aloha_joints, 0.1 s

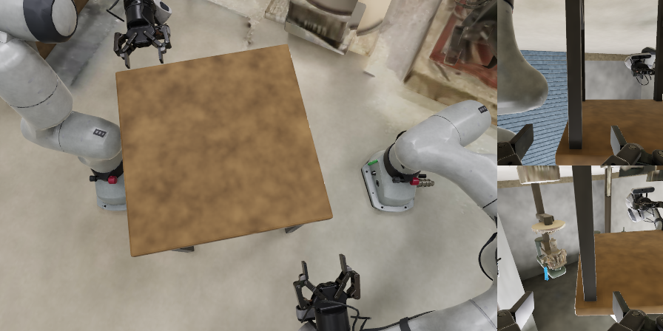R joints 29 -78 107 -94 -23 66 -74, -308 -152 349, 95 15 29, -18 98 6, 88. L joints -13 8 1 -123 -30 47 -21, 193 304 366, -98 -17 -3, 17 -99 1, 87. Camera -314 17 1127, 28 1 -96, 1 -100 0
[-0.229, 0.143, 0.024, -2.151, -0.527, 0.817, -0.368, 1.00, 0.512, -1.359, 1.871, -1.643, -0.399, 1.158, -1.297, 1.00]

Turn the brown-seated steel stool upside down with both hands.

[-0.241, 0.095, 0.016, -2.219, -0.570, 0.816, -0.404, 1.00, 0.516, -1.356, 1.884, -1.699, -0.446, 1.205, -1.315, 1.00]
